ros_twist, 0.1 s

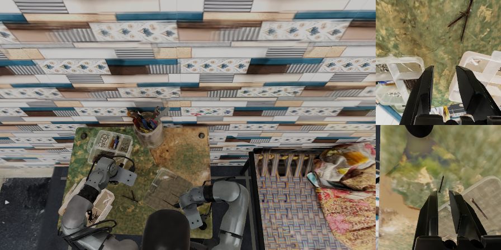R 191 -34 31, 0 -2 -100, -37 93 -1, 14. L 278 252 113, -1 0 -100, -96 27 1, 29. Camera 29 -46 1142, 44 3 -90, 4 -100 -1

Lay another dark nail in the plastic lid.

right_twist: {linear: {x: -0.004, y: -0.008, z: 0.000}, angular: {x: -0.01, y: -0.01, z: -0.33}}
right_gripper: {position: 0.015}
left_twist: {linear: {x: 0.000, y: 0.000, z: 0.000}, angular: {x: 0.00, y: 0.00, z: 0.00}}
left_gripper: {position: 0.028}
